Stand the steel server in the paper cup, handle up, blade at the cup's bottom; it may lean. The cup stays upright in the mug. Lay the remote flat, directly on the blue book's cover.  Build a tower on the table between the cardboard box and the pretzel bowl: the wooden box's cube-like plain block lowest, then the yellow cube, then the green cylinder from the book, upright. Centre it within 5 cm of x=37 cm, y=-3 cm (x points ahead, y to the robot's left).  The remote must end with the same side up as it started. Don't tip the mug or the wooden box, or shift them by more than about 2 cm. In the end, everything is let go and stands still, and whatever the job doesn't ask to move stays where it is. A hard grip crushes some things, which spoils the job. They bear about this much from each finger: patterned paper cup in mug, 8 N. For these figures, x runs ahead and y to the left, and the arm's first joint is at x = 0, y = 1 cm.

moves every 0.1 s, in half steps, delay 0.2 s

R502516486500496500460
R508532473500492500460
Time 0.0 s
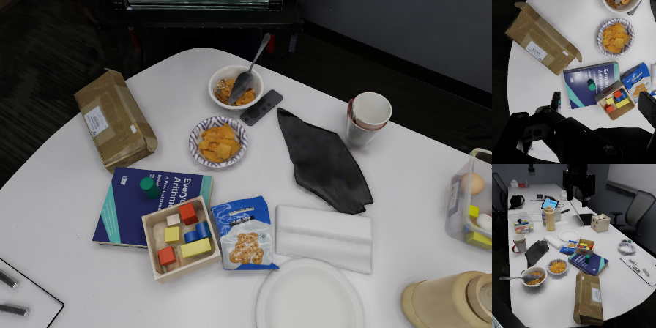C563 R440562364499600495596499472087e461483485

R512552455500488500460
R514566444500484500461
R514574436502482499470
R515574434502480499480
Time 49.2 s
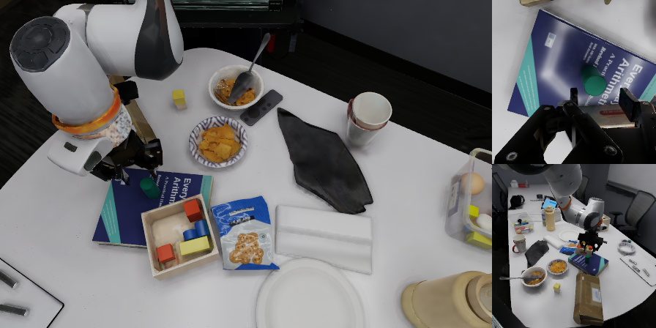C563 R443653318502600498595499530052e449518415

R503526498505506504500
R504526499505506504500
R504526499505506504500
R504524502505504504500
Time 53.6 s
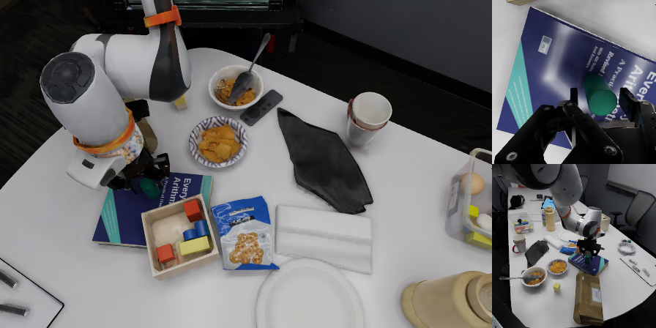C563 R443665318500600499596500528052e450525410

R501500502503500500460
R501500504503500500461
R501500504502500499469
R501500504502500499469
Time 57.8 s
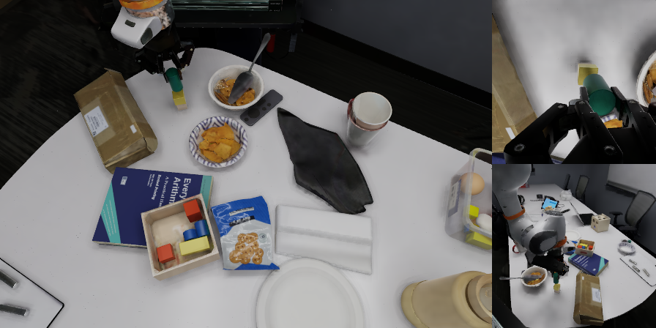C563 R452654388501600503596498527031e455492444

R497518492494498502490
R498516490494498502490
R498516487492498503490
R499516484492498503490
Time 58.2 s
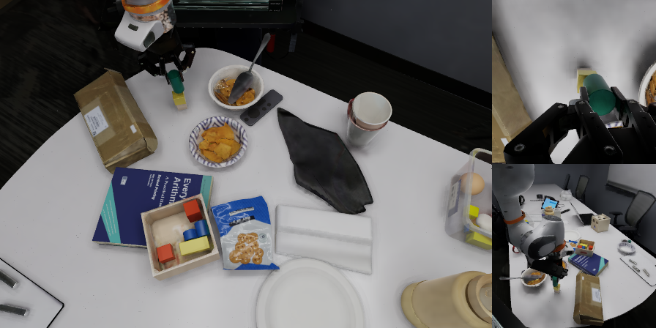C563 R452658390501600503596498527031e455494441

R497512482492498503490
R497506482494500502490
R496500481494500502490
R497498482494500502490
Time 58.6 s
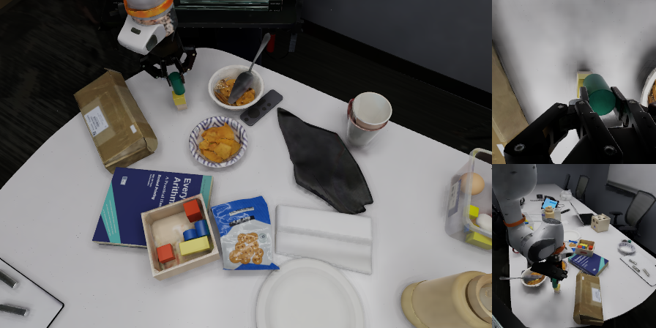C563 R452660390501600503596499528031e455495439

R499498484494500502490
R497498485494500502490
R498498487494502502490
R500498490
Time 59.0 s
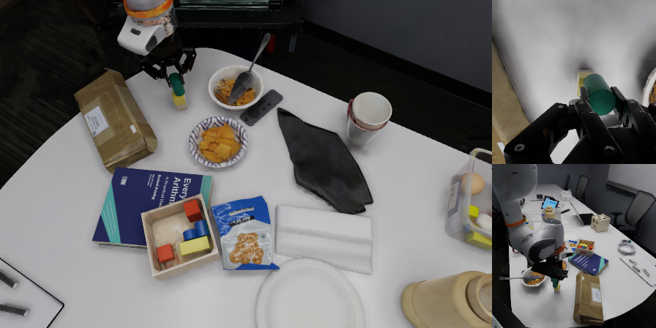C563 R451660390500600502596499529031e455495438

R501500494
hold
hold
hold
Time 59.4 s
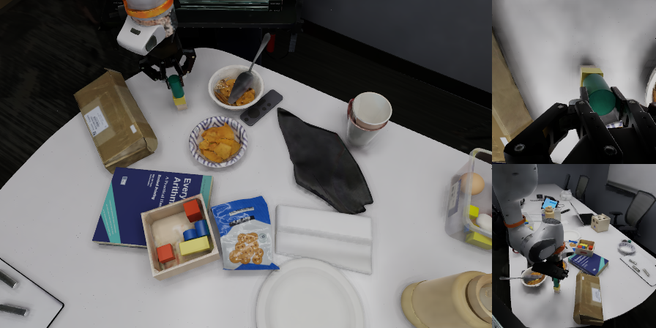C563 R451660388500600500596500528031e455495438

hold
R500498500500500500522
R501498502500500500522
R501498502500500500522
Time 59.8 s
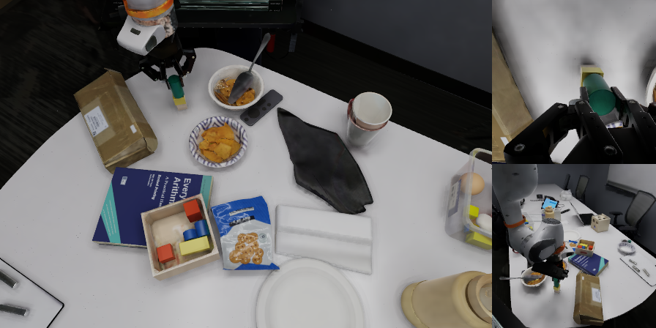C563 R451660388500600500596500528031e455496438

R501498502500500500515
R501498502500500500506
hold
hold
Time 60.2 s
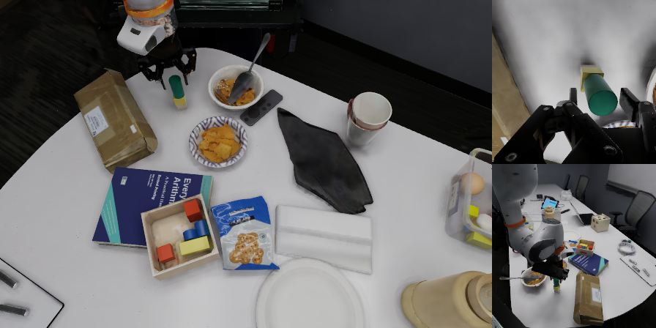C563 R451660388500600500596500528053e455495438

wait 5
R500474500
R500448500
R508412509500502500500
R518384522502506499500
R539396541502516499500
R554420557502524499500
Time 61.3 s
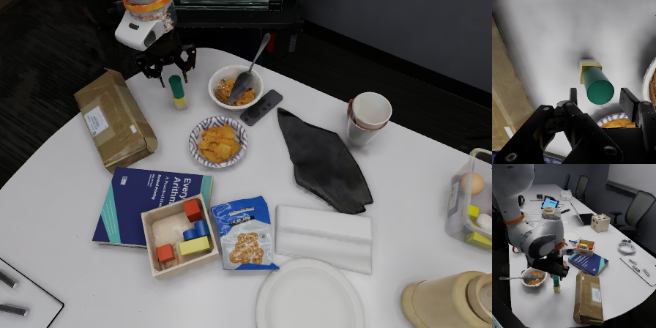C563 R452653387500600499596501527053e457492445

R569456571502530499500
R577480576504532499500
R579494574504534499500
R578498567502534499500
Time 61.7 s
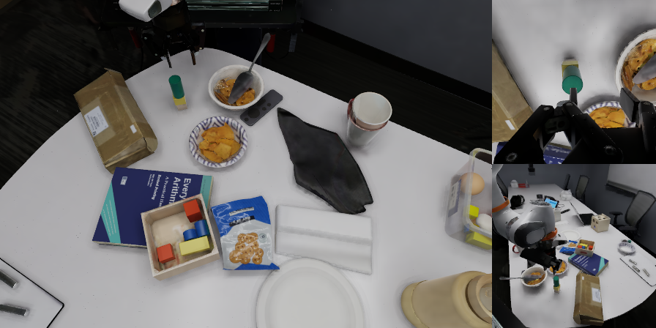C563 R462644394500600499599500515053e462486459

R577498561500534500500
R576496560500534500500
R576496557497536500500
R575496555497536500500
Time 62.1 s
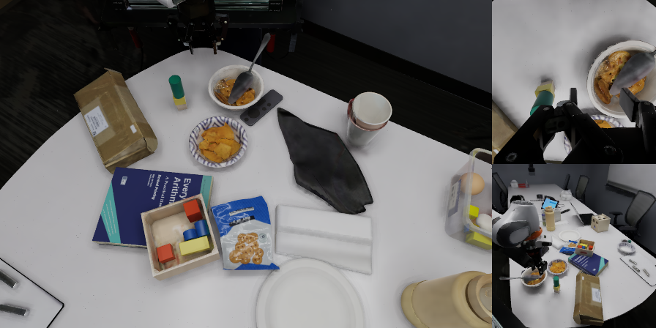C563 R474645403500600501600500498053e466485464

R575498555497534500500
R575498555497534500500
R575498555497534500500
R575498555498534501500
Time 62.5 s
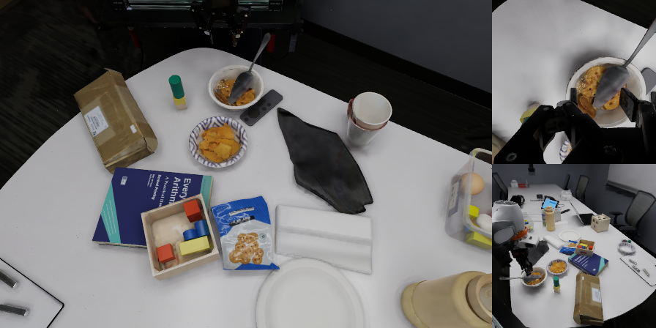C563 R484646411500600501598500482053e469484468

R573500556498534501500
R569502557498534501500
R545502544498526501500
R537508540500522500500
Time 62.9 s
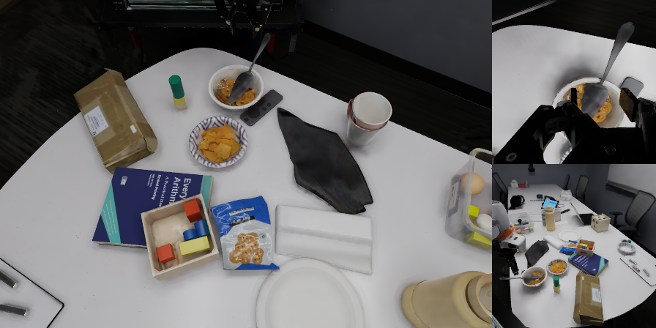C563 R498646419500600500593500464053e473484472

R530512533500518500500
R531514530500518500500
R527516525500514500500
R523520518502510499500
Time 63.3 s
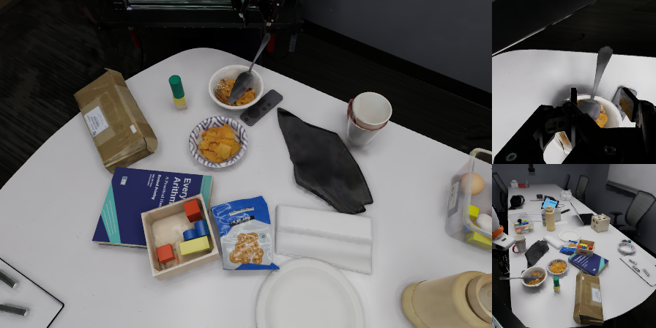C563 R504646424499600499589500455053e475485474

R519524513502506499500
R517526510
R517526510503504498500
R517524510505504497500
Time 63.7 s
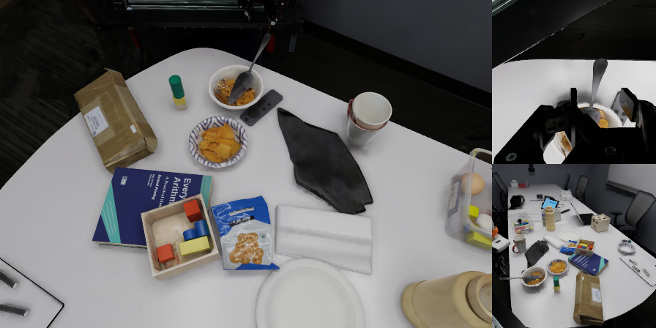C563 R506648426498600498588501452053e476485471

R520524508504504495500
R521522502504504495500
R522518500504504495500
R519514499
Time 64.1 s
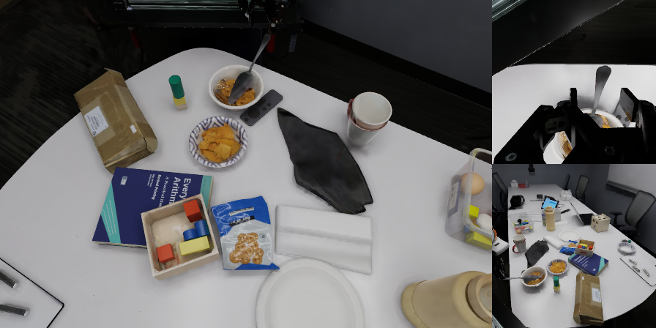C563 R507651428499600499588501452053e474486463

R517508496
R514504495
R513502494
R511502495
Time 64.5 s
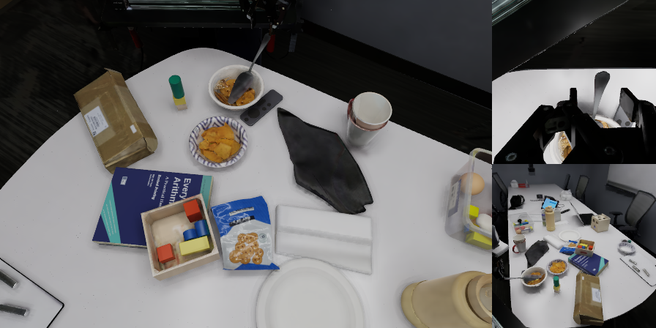C563 R508652429499600500587500451053e473487458

R509504496
R508504497
R504502499
hold
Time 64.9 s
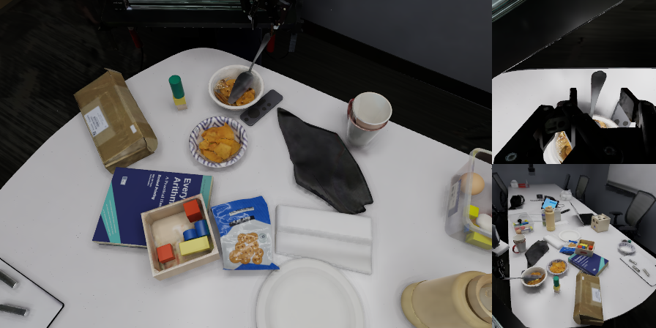C563 R509653428500600500587500451053e473487458

hold
hold
hold
R502514503
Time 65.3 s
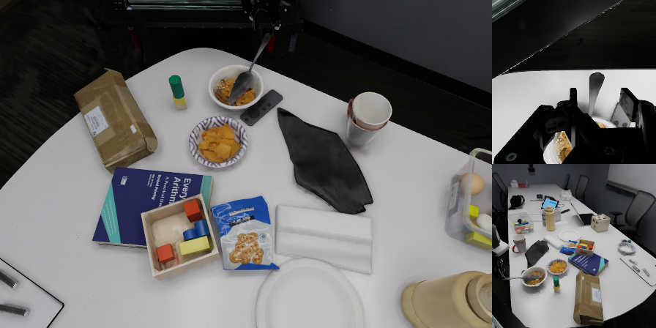C563 R509653428500600500587500450053e473488457

R503526505
R505528507
R506534508
R508534504501500502500
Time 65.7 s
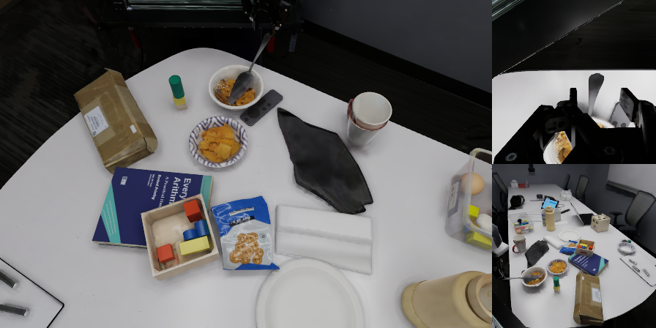C563 R510654429501600499587499451053e475489454

R507532503
R506530501e530526459
R502522499e518520470
R500520497
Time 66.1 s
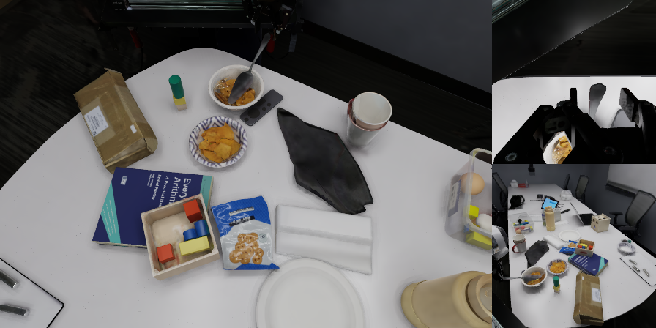C563 R511658430500600500588500452053e479492449

R497520495
R496522498
R497518500
R497514500
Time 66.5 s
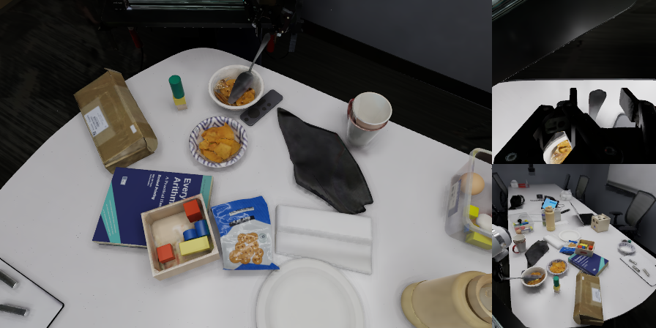C563 R511660430500600500588500452053e482494445

R498510497
R496506498
R495502496
R495502496
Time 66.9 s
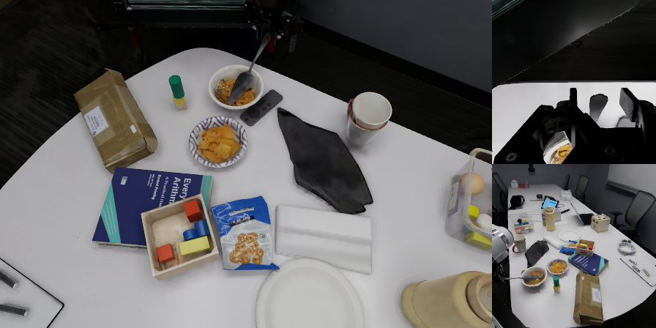C563 R512662430500600500587500451053e484496444

R496500498
hold
hold
hold
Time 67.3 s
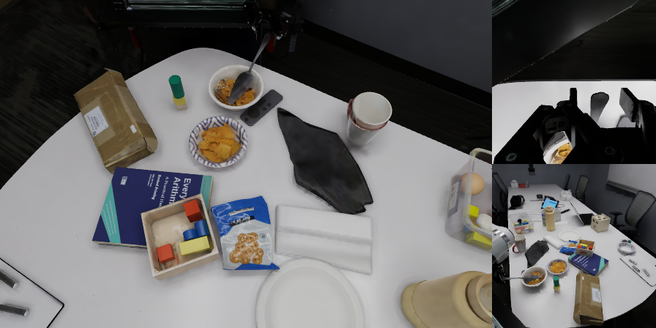C563 R511662430500600500587500451053e485496444

hold
R500500500500498500460
R500500500500498500460
R500500500500500500460
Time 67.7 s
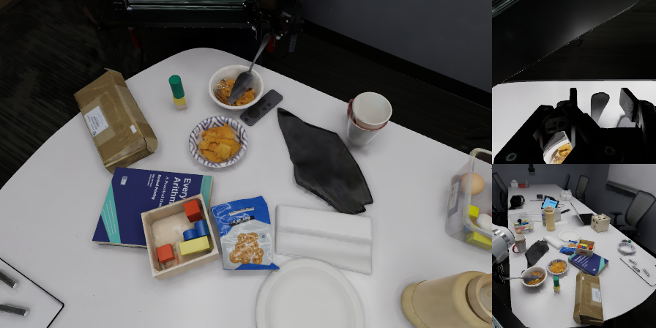C563 R511662430500600500587500451050e485496444

R500500500500500500460
R500500500500500500469
R500500500500500500479
R500500500500500500479
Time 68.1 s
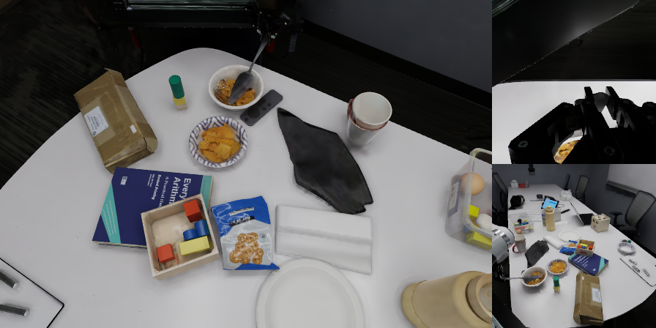C563 R511662430500600500587500452020e485496444

R500500500500500500479
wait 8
R505478497
R509454492
R516420484502498499490e414434604
R508390477503498500490e447420693
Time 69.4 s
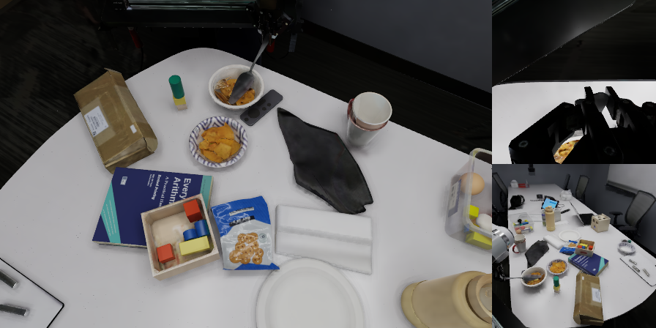C563 R514662430501600501587499450020e483495445

R502380467504498499490e470424723
R501376463509498499490e488434735
R511374463515500494490e497446719
R523374462522502490490e499456695
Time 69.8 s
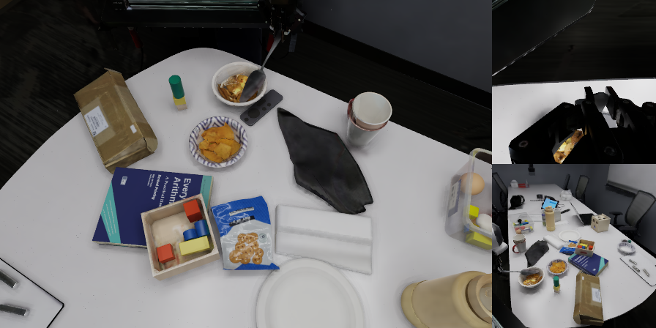C563 R521654425504600501585497448020e478490452

R536376465528504481490e502466664
R558378464533504474490e503476630
R578382465534504469490e501486589
R590390462535504466490e500492549
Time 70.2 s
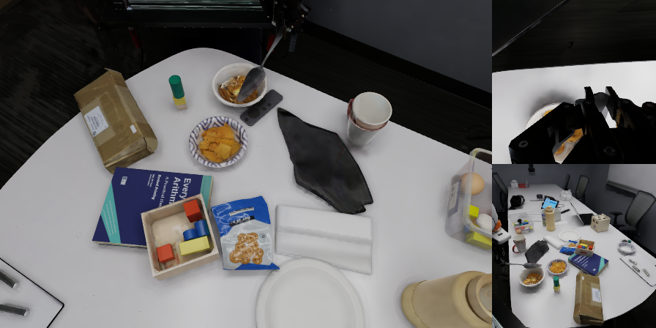C563 R521644418504600506583500444020e476486464

R585406458530504469490
R570426461527504476490
R564438465526504477490
R565442467527504476490
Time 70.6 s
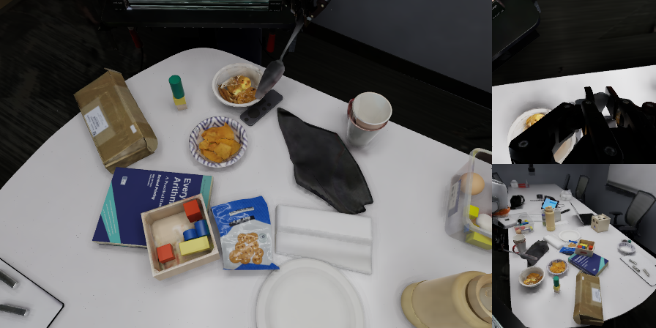C563 R533629410519596518579496439020e475485470

R567442463527506476490
R567440460529506475490
R567440460529506475490
R570440461530508477490
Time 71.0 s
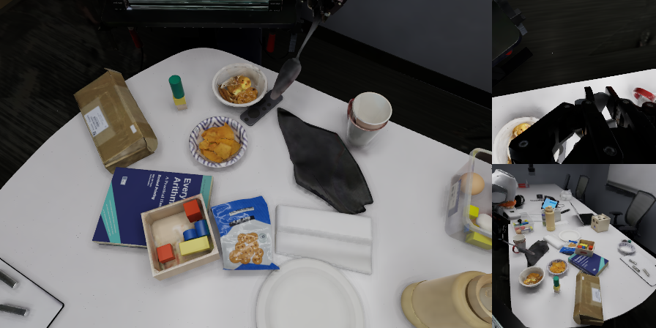C563 R542621403528592527577495436020e474486465

R570438461530510477490
R573436461530510477490
R572434460530510477490
R570434461530510477490
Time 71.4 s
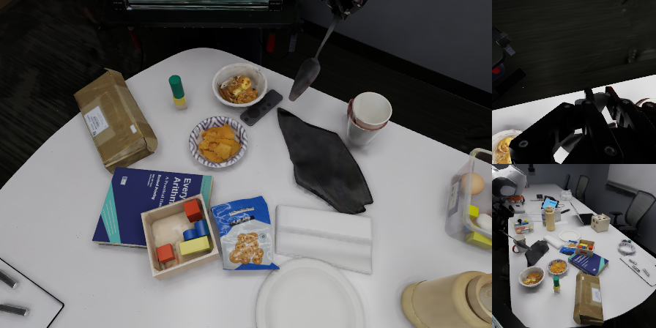C563 R550613396538586534573494432020e472488456

R570432461530510477490
R570432461530512477490
R571430458530512477490
R571430458532510476490
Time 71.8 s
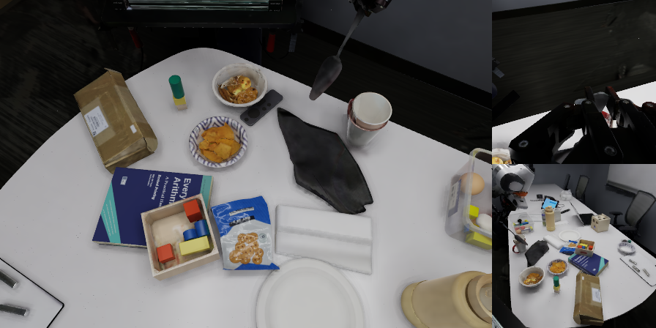C563 R559605389548578540569495428020e470491447

R571434455531508478490
R571440455530508479490
R556454468523506484490
R555466471520504486490
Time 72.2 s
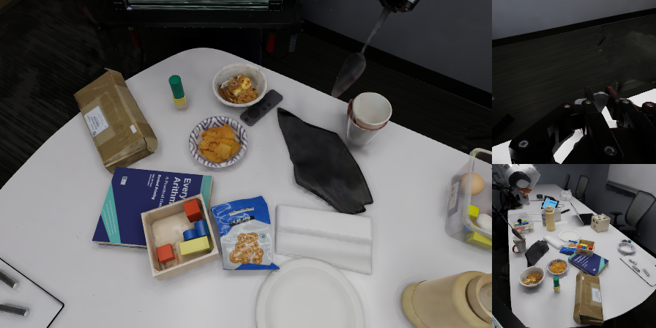C563 R568597382557569545565497424020e469495439

R553472478516502489490
R551474479515500490490
R542478483513500491490
R533484484511498495490
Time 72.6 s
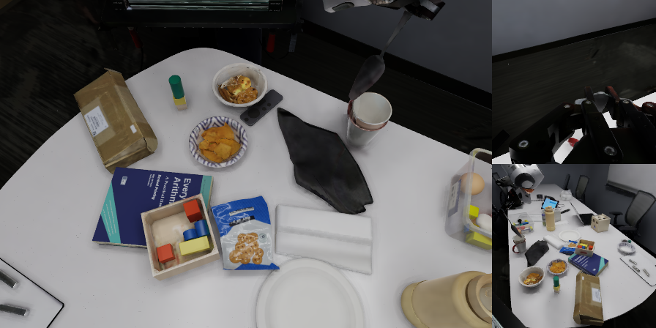C563 R575595376561564547562498422020e469500432

R525488487509498496490
R522488490508498497490
R519488492506498498490
R517490493507498500490
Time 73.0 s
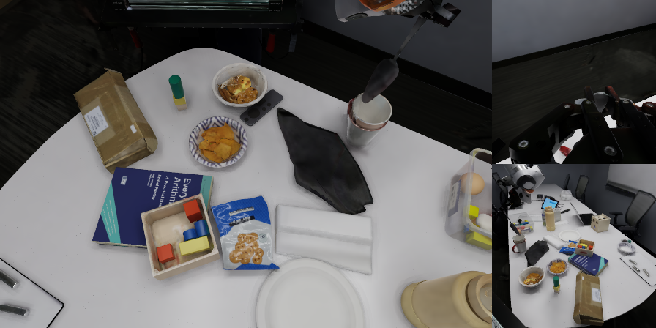C563 R580595373563561548562498421020e470504427

R515490494506496501490
R514490495504496499490
R510490500506496498490
R507488503506498498490
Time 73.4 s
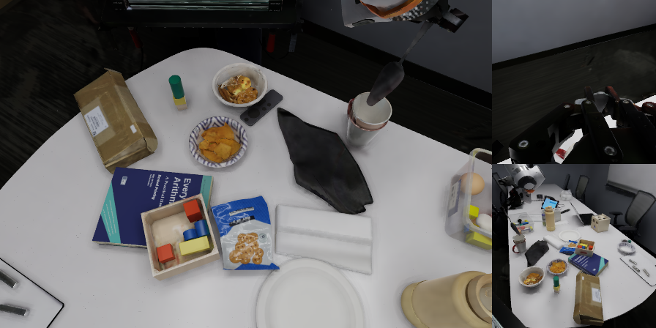C563 R582596372563561548562498421020e470506425

R501488504506498501490
R499486506
R500486507
R500486507
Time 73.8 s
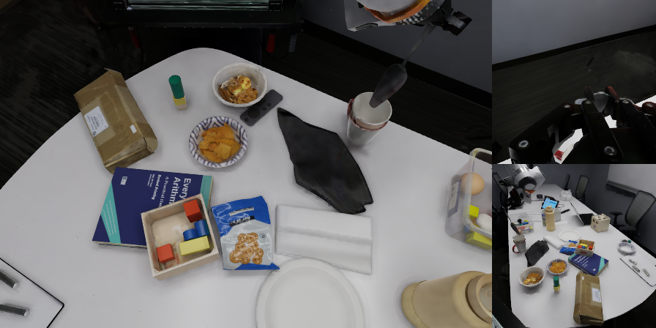C563 R583596371564560548561498421020e471507424

R499488506
R498492504
R497496502
hold
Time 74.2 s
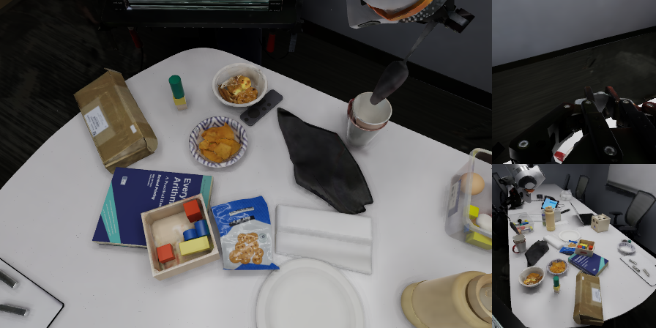C563 R583594372563560550562500422020e471507424

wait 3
R502520499
R502538496
R503562493
R504580492
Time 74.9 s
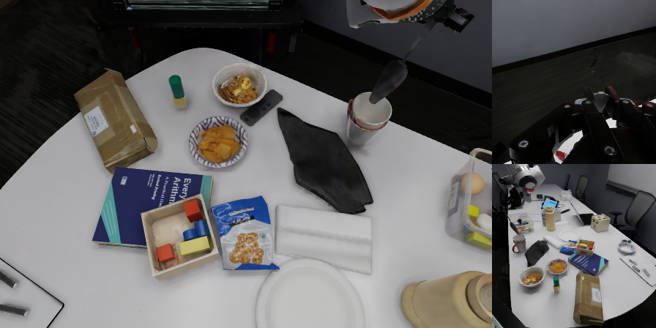C563 R582595372562560551563501422020e471508424

R508592490
R510592490497500495490
R510572490495500493490
R510560490495500493490
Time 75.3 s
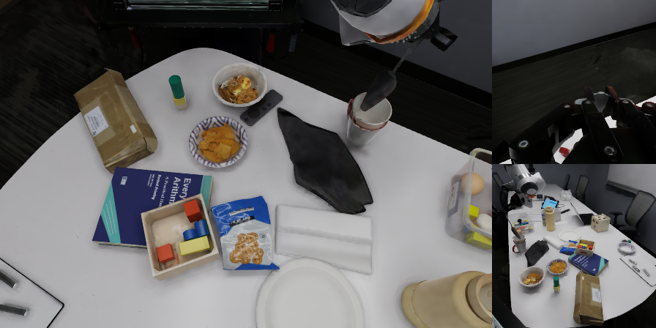C563 R582606372561560552562504422020e472511420

R509550489493500493490
R509544489493500493490
R509532489491500494490
R509530489492500496490
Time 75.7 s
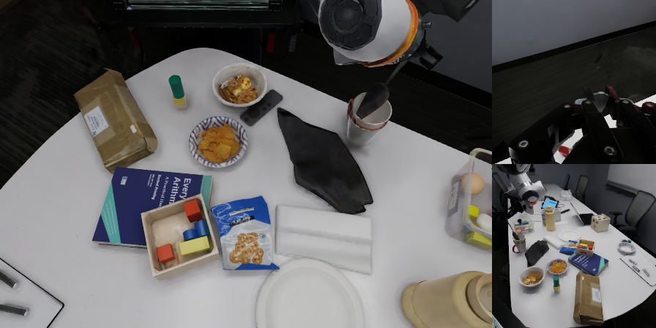C563 R582614372562559552562504422020e473515417

R508528490492500496490
R509528492492500496490
R509524492494500495490
R509524492494498495490
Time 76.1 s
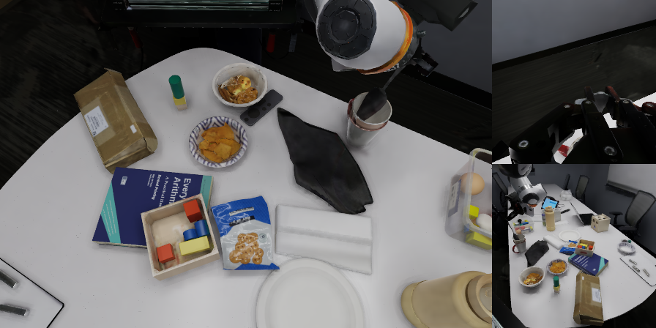C563 R582617372562559552562504422020e473517416

R508526490494498495490
R508528490494500495490
R509526492494500495490
R509520492494500495490
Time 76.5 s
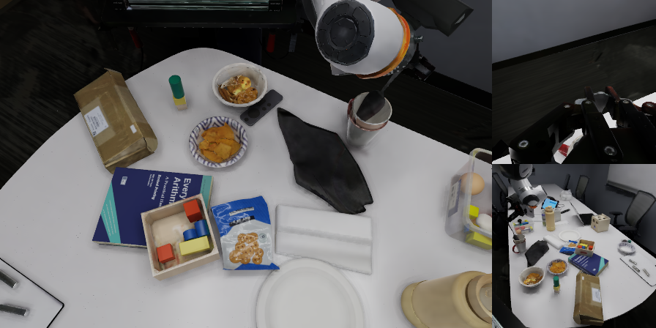C563 R582620372561559552562504422020e473518415

R509514492492500496490
R509512492492500496490
R509510492492500496490
R509510492492500496490
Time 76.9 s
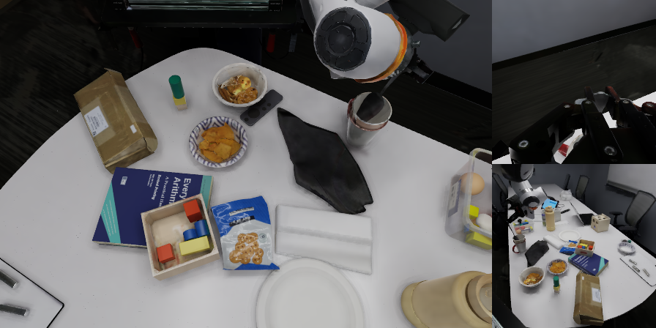C563 R582621372562559552562504422020e473519415

R505508494494500495490
R505506497
hold
hold
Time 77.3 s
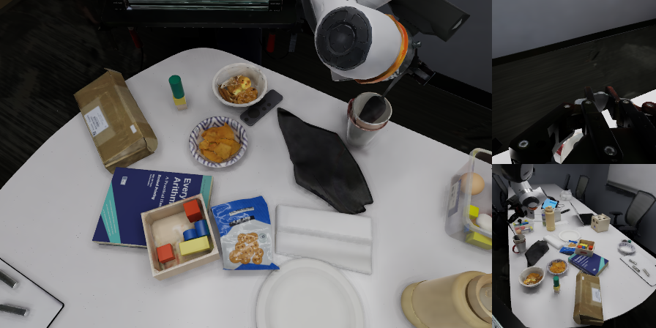C563 R583622371562560550563500422020e474519414

R501496502
R501494502
R501494502
R501494502
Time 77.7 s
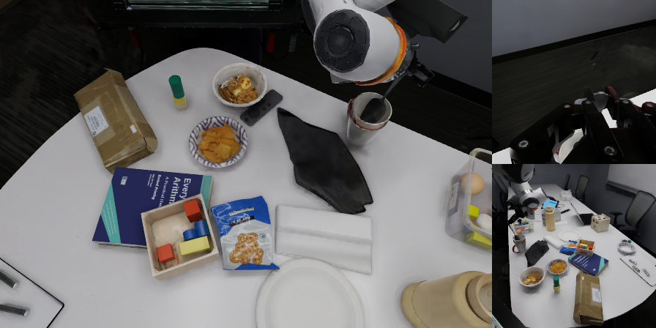C563 R583623371562560550563500422020e474520414

R501496502
R498496501
hold
hold
hold
